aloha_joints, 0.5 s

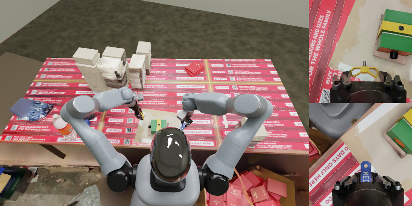R joints -101 -66 61 110 40 -1 -51, 399 -139 99, 0 0 -100, 69 72 0, 25. L joints 106 57 -55 -97 -78 22 38, 483 169 84, 6 -26 -96, -98 -20 0, 66. Camera -154 36 1192, 56 3 -83, 3 -100 -2
[1.857, 0.990, -0.963, -1.701, -1.359, 0.382, 0.663, 0.65, -1.770, -1.152, 1.070, 1.914, 0.701, -0.022, -0.896, 0.25]

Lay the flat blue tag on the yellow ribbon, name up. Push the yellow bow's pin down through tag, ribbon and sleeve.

[1.850, 1.029, -0.951, -1.701, -1.372, 0.365, 0.666, 0.54, -1.817, -1.266, 1.199, 1.833, 0.631, 0.115, -0.941, 0.14]
